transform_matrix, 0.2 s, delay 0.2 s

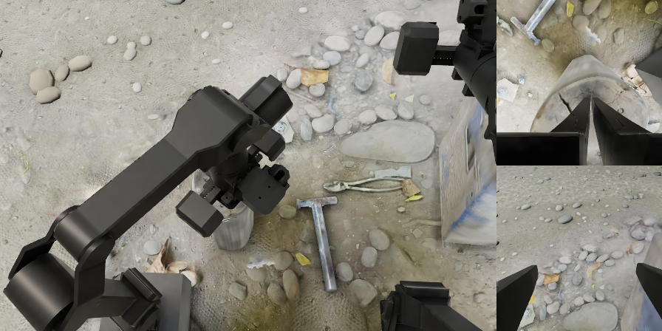R 359 -239 383, 86 -3 -51, -3 -100 1, 86. L 179 60 199, -5 -7 -100, -79 61 0, 2. Camera -39 28 881, 36 2 -93, 3 -100 -1
right matrix: 0.510 -0.027 0.860 0.359 -0.009 -1.000 -0.026 -0.239 0.860 0.005 -0.510 0.383; gripper: 0.086
left matrix: -0.610 -0.791 -0.046 0.179 -0.789 0.611 -0.065 0.060 0.080 -0.004 -0.997 0.199; gripper: 0.002

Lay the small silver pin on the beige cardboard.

right matrix: 0.509 -0.027 0.860 0.359 -0.008 -1.000 -0.027 -0.239 0.861 0.007 -0.509 0.383
left matrix: -0.613 -0.790 -0.023 0.178 -0.786 0.613 -0.087 0.060 0.083 -0.035 -0.996 0.215
